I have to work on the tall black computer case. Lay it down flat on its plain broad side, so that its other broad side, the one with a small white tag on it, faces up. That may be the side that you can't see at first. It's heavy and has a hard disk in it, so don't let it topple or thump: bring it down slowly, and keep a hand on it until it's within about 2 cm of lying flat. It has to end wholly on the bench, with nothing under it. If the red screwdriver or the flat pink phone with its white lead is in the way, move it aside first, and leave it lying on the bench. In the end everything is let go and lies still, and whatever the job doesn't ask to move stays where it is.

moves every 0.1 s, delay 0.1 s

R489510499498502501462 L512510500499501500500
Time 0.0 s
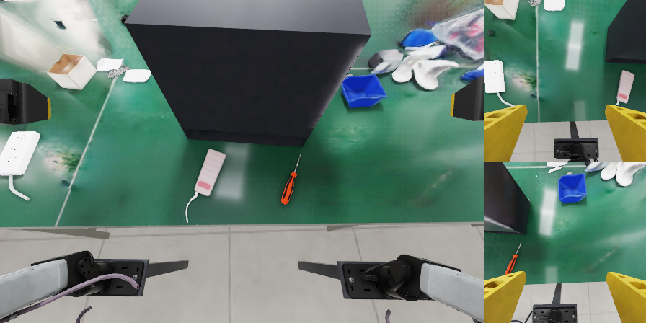C564 R599562306503587550600498498094 L402565307501588547600500498094

R479520497495503501462 L523519501498502500500
R474524496494505501482 L528522500498502500500
R475522494495508501500 L528521499498500501500
R475521494496510501500 L528521499499499501500
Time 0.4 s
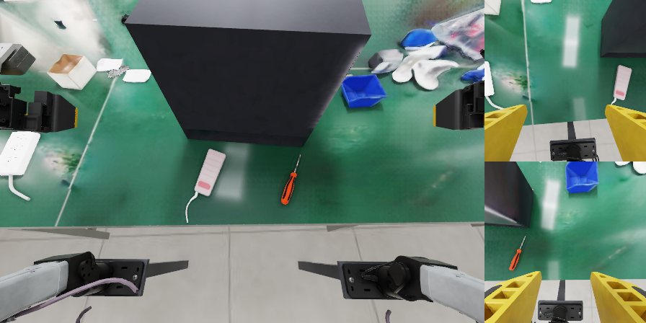C564 R592570305500591542600500499057 L410573308505590543600499492094

R477520494497511501500 L526521499499499501500
R477522495497511501500 L526522499498498501500
R476523495496511501500 L527522500499498501500
R477521495496511501500 L526520500499498501500
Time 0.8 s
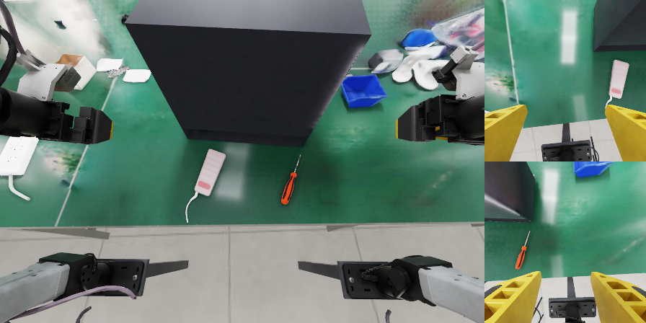C564 R582579303501593536600501495057 L421581308505592540599499488094

R476522496496511501500 L526522500498498501500
R475525498495511500500 L527523502498499501500
R476527498495511500500 L526525502497499501500
R476527498495511500500 L527527502497499502500
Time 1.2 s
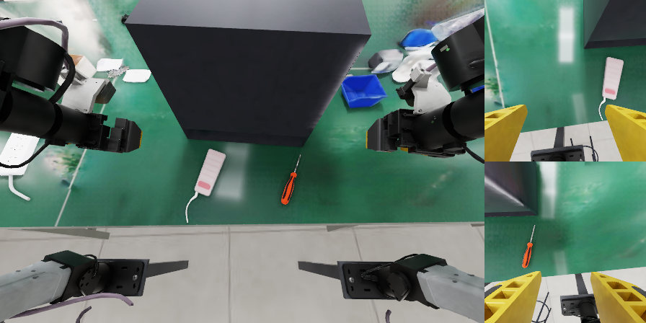C564 R573585301501595530599502489057 L430587308506592538599499486094

R475527497495511501500 L528527502497499502500
R476525498495510501500 L527526502497499501500
R475527497494510501500 L526527502497499501500
R473527497494510501500 L528527502498499501500
